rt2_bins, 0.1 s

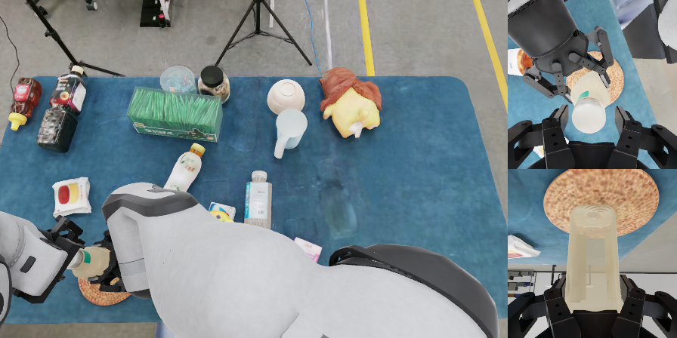R 268 307 109, -14 85 -51, -99 -17 0, 59. L 263 316 212, 0 0 -100, -93 36 0, 55. Camera 223 -39 846, 37 2 -93, 8 -100 1

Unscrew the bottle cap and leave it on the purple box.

0 128 127 129 128 128 128 198 128 128 128 127 128 128 210
